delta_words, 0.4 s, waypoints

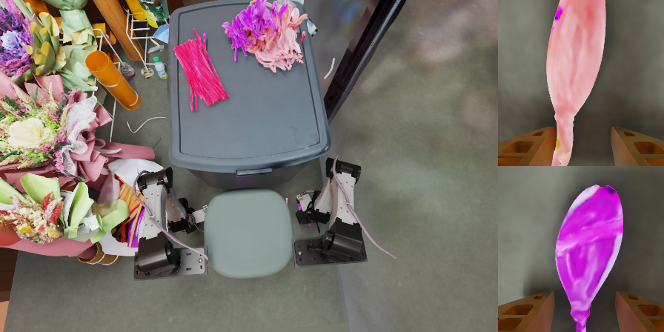R 260 1289 187, -5 99 15, 94 0 34, 41. L -270 1286 167, 5 98 20, 43 16 -89, 37. Camera 822, -1 95 32, 100 1 0

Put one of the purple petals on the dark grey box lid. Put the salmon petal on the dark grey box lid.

R left 3 down 3 near 5 tipnear 1 tipleft 1 close 41 L left 1 down 2 away 6 tipaway 1 ccw 1 close 37
